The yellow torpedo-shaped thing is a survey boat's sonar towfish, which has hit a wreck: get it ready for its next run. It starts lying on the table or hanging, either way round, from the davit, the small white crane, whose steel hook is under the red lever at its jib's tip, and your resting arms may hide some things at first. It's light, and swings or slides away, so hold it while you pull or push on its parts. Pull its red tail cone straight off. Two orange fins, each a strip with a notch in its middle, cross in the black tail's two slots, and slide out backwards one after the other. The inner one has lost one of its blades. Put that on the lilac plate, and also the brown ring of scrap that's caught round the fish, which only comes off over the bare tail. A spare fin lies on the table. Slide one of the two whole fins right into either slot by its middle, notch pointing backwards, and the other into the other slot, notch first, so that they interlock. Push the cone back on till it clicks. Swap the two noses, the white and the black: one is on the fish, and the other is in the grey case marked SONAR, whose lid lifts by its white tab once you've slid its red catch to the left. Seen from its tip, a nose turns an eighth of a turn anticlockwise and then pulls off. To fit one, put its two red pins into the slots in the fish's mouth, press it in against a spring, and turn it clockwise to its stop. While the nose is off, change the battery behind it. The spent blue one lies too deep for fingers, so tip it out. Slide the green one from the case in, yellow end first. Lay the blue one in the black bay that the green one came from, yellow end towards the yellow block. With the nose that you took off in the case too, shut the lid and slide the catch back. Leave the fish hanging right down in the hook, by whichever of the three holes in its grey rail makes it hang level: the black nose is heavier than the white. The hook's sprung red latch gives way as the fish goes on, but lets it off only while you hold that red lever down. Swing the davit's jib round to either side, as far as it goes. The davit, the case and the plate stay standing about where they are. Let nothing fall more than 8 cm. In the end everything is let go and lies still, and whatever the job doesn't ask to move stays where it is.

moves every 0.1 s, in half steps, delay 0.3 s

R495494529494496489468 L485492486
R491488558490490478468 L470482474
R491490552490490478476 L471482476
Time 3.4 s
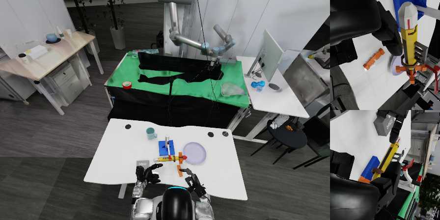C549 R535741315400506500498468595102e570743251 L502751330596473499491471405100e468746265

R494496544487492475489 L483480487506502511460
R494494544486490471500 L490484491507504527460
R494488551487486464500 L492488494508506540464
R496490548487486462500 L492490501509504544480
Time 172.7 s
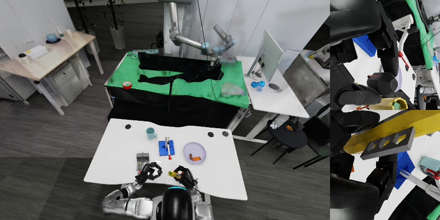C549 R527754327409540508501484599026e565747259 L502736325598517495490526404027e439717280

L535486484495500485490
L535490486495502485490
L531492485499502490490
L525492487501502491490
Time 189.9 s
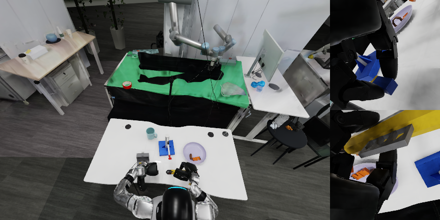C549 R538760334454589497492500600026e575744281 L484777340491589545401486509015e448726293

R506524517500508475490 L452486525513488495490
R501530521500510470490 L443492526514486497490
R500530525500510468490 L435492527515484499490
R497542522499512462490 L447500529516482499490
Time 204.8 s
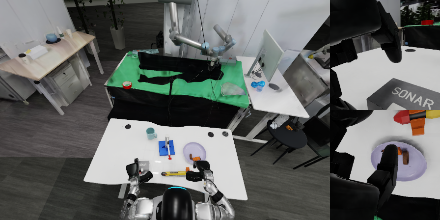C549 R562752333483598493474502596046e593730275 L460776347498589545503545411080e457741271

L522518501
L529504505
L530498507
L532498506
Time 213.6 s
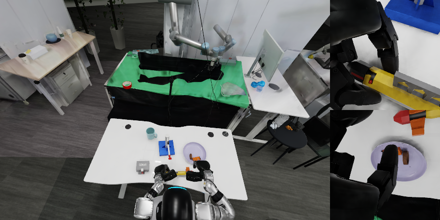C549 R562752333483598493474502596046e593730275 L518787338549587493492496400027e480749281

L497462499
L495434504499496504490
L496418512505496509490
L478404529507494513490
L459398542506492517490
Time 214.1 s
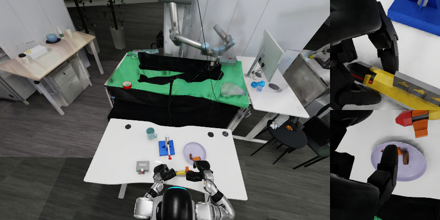C549 R562752333483598493474502596046e593730275 L516784337549587491494494400027e479749282

L449394548506492517490
L446396546505490515490
L466432529503492508490
L484468514503494503490
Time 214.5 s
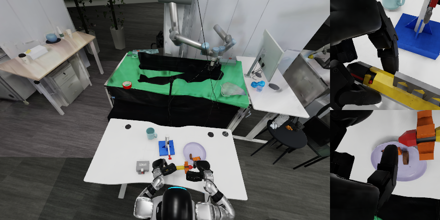C549 R562752333483598493474502596046e593730275 L511766344540591494497495400027e475746290

L497492503
L498490505
L498490507
L498490507
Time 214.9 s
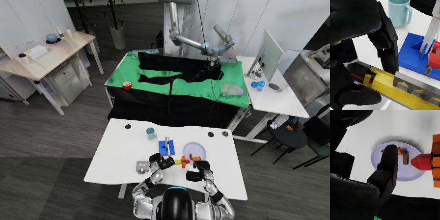C549 R562752333483598493474502596046e593730275 L507759347537593495499495400027e471742298

L498492507
L498494505
L499494504
hold
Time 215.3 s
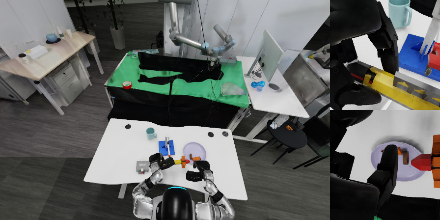C549 R562752333483598493474502596046e593730275 L507759347537593496499496400027e471742298

hold
hold
hold
L503500508499498498490
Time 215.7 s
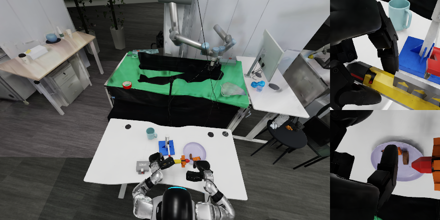C549 R562752333483598493474502596046e593730275 L507758348537593497500497400027e472741298

L505500513
L503502514
L502504512497500497490
L500504513
L501502510
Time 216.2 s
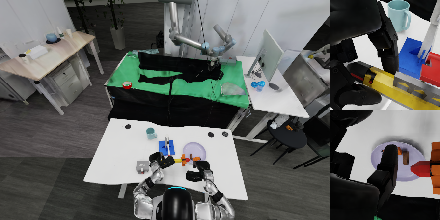C549 R562752333483598493474502596046e593730275 L507757350537593499501498400027e472741299

L501502510
L501504510
L501504508e510504499
L501504504
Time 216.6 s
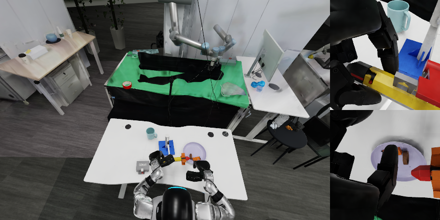C549 R562752333483598493474502596046e593730275 L507757352538592498501497400027e473741300

hold
L496502499
L497504499
hold
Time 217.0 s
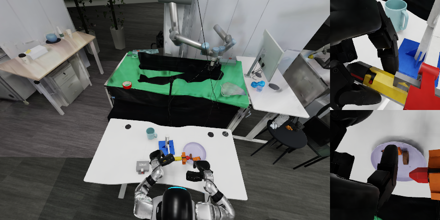C549 R562752333483598493474502596046e593730275 L508757353540592497501497400027e475741300

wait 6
L498502507
L496502514
L498502513
L501504510499500496490
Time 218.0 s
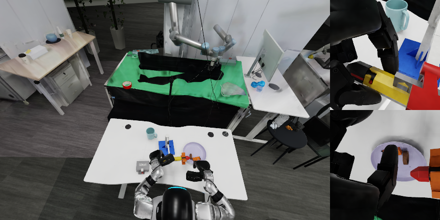C549 R562752333483598493474502596046e593730275 L507758353539592497501497400027e475741300

L503508508
L504510505
L504514501
L506512498
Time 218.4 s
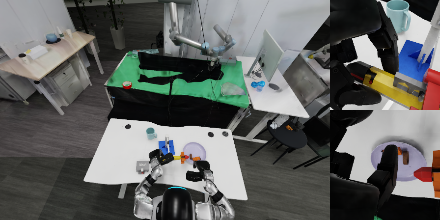C549 R562752333483598493474502596046e593730275 L506759355538592498502497400027e475741300

L504508499
L504506499
L503506497
L503504497
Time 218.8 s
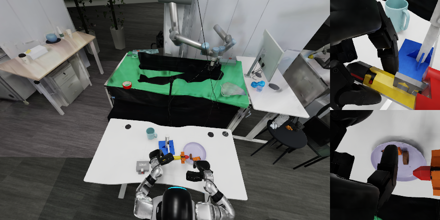C549 R562752333483598493474502596046e593730275 L507760356539592498501498400027e476742299

L501504497
L501504497
L501504497
L501504497
L501502497
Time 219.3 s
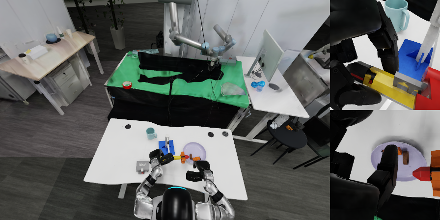C549 R562752333483598493474502596046e593730275 L507760356539592498501497400027e476742299

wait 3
L499502498498500501537
L501502497498500501537
L499500498498500501529
L501496502503500501519
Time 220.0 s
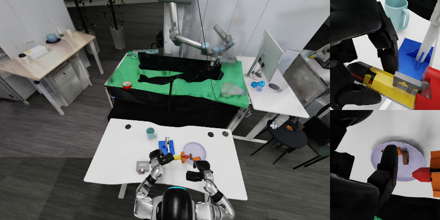C549 R562752333483598493474502596046e593730275 L507761355540592497501497400028e476742299

L501496502503500501512
L499496503503500501509
L488482502503500501507
L477468500503500501506
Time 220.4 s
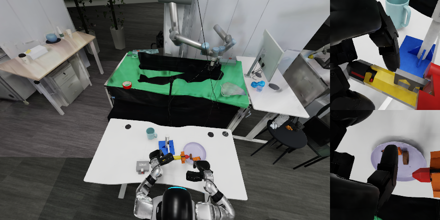C549 R562752333483598493474502596046e593730275 L507761355540592496501495400050e476742299

L467460497502500499505
L469458496502500499505
L480470498501500497505
L488482502
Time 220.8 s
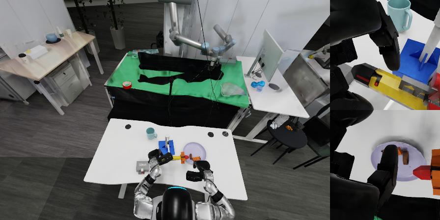C549 R562752333483598493474502596046e593730275 L504759355539592496501495400053e473741300

L496494501
L494496502
L495498504
L494498502
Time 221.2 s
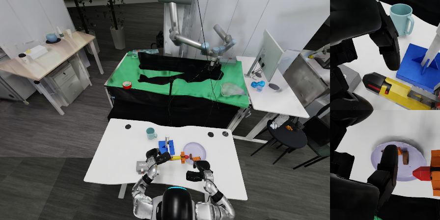C549 R562752333483598493474502596046e593730275 L502754354540592496500496400054e470740300

L496498501
hold
hold
L502474506505512507494
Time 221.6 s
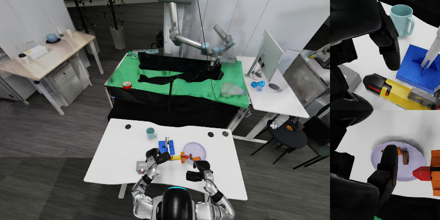C549 R562752333483598493474502596046e593730275 L501754354540592496501496400054e470739300

L508448512507526514494
L521430512510538522500
L534430507508542523500
L542434506507540525500
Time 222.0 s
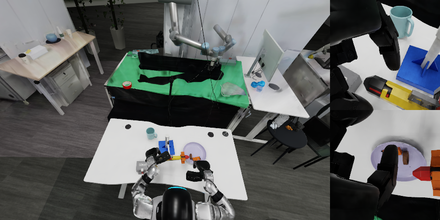C549 R562752333483598493474502596046e593730275 L501750356537593497496498400054e469737303

L546436509507538527500
L550446521509534531500
L551454531509530533500
L540478537507520527500
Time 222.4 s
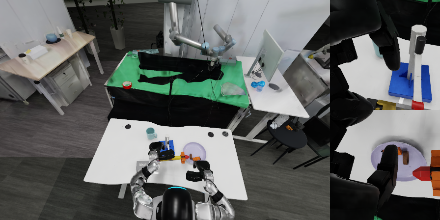C549 R562752333483598493474502596046e593730275 L506737358524597497474504403053e468729311

L526496533503512520500
L515506531502506512500
L511502526503504508500
L512500521502504506500
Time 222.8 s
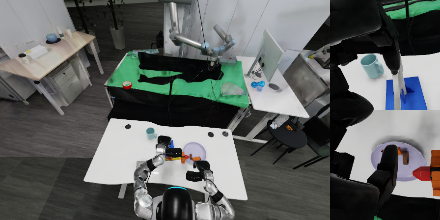C549 R562752333483598493474502596046e593730275 L514729363506600502458504410053e474720318

L510498518502504506500
L510498518504504505500
L510498516503504503500
L512498515503504503500
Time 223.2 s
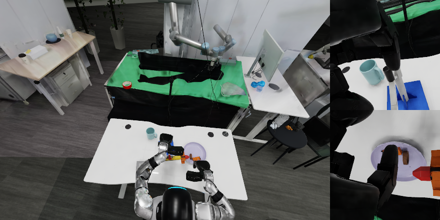C549 R562752333483598493474502596046e593730275 L516730367500600504455504411053e477718320

L510498511
L506498506
L505496502
L504496501
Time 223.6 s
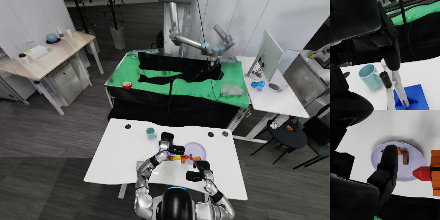C549 R562752333483598493474502596046e593730275 L517730370497600507453505412053e478717320

L504496501
L504496501
L504496501
L502498499
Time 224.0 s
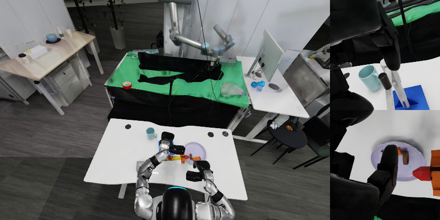C549 R562752333483598493474502596046e593730275 L517730370496600507453504412053e479717320

hold
hold
hold
L502518499
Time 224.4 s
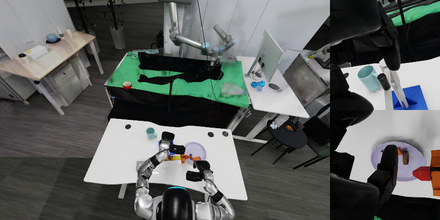C549 R562752333483598493474502596046e593730275 L518730370497600507453504412053e479717320

L501538497
L495542498
L488532496
L479514495
L473506495
L470502493
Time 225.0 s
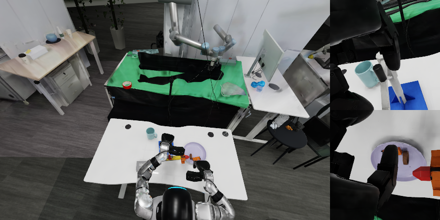C549 R562752333483598493474502596046e593730275 L518735370498600506453504412053e478719319

L466500495
L461502497
L460502499
L460502501
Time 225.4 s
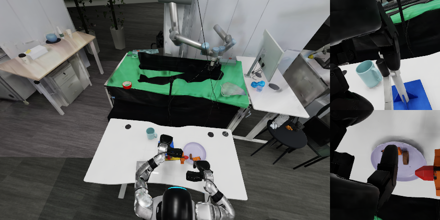C549 R562752333483598493474502596046e593730275 L515736369498600508451505413053e475721318

L459502504
L460502508
L459504510
L460504512
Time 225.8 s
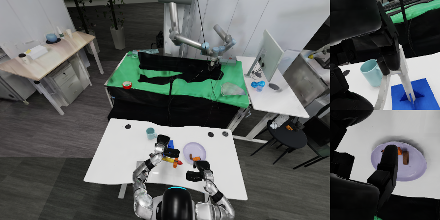C549 R562752333483598493474502596046e593730275 L510736368497600508451505413053e471722317

L462504513498494501500
L462504513498492501500
L467504514498492501500
L467504514498494501500
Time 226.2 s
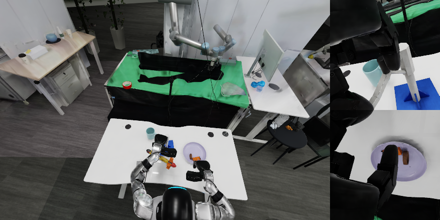C549 R562752333483598493474502596046e593730275 L505736369498600507450505414053e468721316

L467504514498494501500
L469504513498492501500
L475504509498492501500
L479504505498492501500
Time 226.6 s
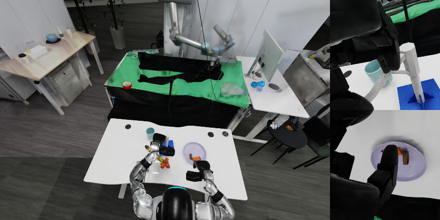C549 R562752333483598493474502596046e593730275 L503736371498600507449505414053e467721316

L480502505498492501500
L480502505498492501500
L480504503498492501500
L482502502498494501500
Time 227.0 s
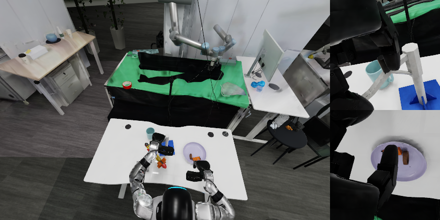C549 R562752333483598493474502596046e593730275 L502736372498600508450505414053e467720315

L484502503498494501500
L488502502
L492504501
L494502500
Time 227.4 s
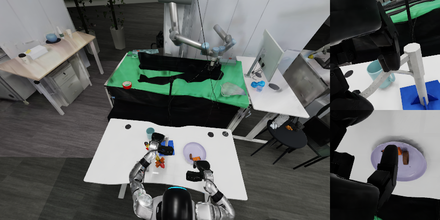C549 R562752333483598493474502596046e593730275 L501736372498600507451505413053e466720315

L496502499
L496502499
hold
hold
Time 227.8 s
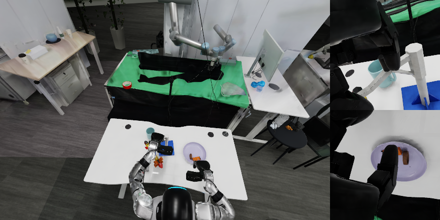C549 R562752333483598493474502596046e593730275 L500736372498600507452505413053e466720315

hold
hold
L505496496
L509490490
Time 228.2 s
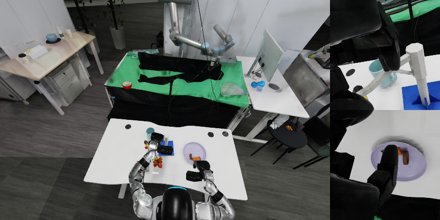C549 R562752333483598493474502596047e593730275 L500736372498600507452505412053e466720315

L510470492
L511452494
L511448490501492497500
L514452480501484491500
L507474459500476487500
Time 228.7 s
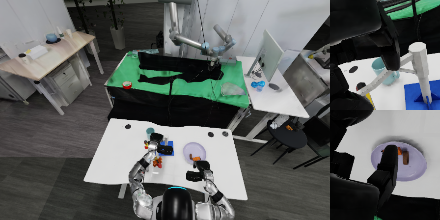C549 R562752333483598493474502596047e593730275 L498734371497600504456502410053e466719315

L497494444500474487500
L491514431500476489500
L493522431501480491500
L498520439504484492500
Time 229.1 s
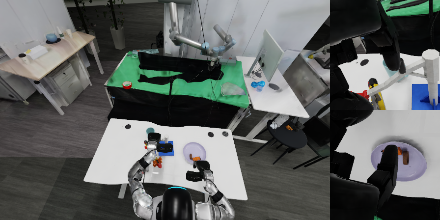C549 R562752333483598493474502596047e593730275 L496730367501600501471501404053e464718315

L496522440504486492500
L493528439502488493500
L492530441502490495500
L494530441502488495500
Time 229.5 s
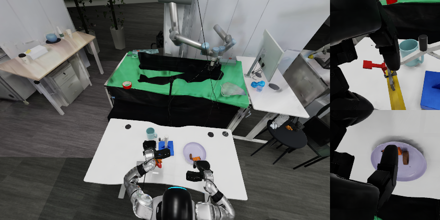C549 R562752333483598493474502596047e593730275 L490735355506600500491500400052e458722309

L492530441502488493500
L492530446502488493500e499548456
L500520464502496495500e510554461
L502508474505496496500
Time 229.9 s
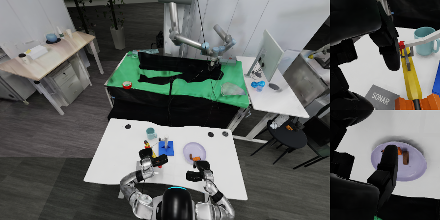C549 R562752333483598493474502596047e593730275 L486741346509600499502499400052e455725304

L497498480506496500500
L502506474502496499500
L505506479501498497500e519538468
L507504483501500497500
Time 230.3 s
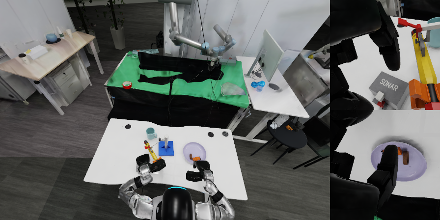C549 R562752333483598493474502596047e593730275 L483746338512599499510498401052e454731297

L504500486504500499500
L502500489504500501500
L506504487501500497500e522528473
L508504487e526532472
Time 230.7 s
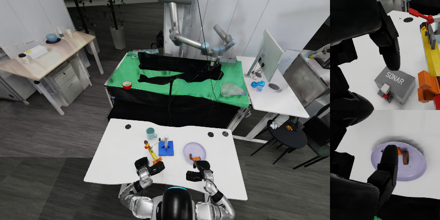C549 R562752333483598493474502596047e593730275 L482748335513599499516497401052e456736292

L509500490
L511498494
L514498497499506498500
L516500497499506498500
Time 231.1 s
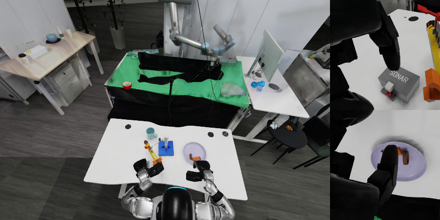C549 R562752333483598493474502596047e593730275 L480749333514599500519497402052e457739287

L516502497499506498500
L514500497500506500500
L511500496500506500500
L508500497
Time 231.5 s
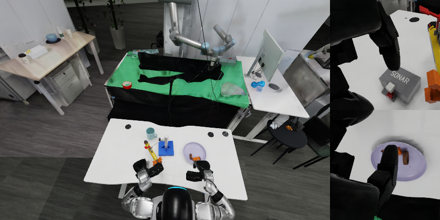C549 R562752333483598493474502596047e593730275 L480748332514599500520498402052e458740287

L506500498
hold
hold
hold
